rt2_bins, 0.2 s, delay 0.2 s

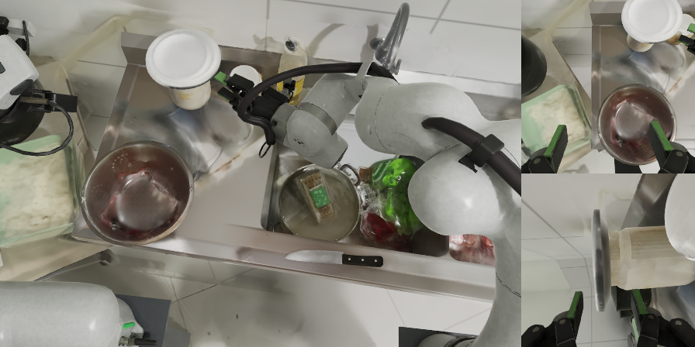R 585 187 448, 51 86 -5, -2 -4 -100, 58. L 349 441 699, 50 0 -87, -1 -100 -1, 91. Camera -13 43 1343, 38 2 -92, 11 -99 2

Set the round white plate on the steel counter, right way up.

0 137 145 131 128 128 128 92 128 128 128 128 128 128 0
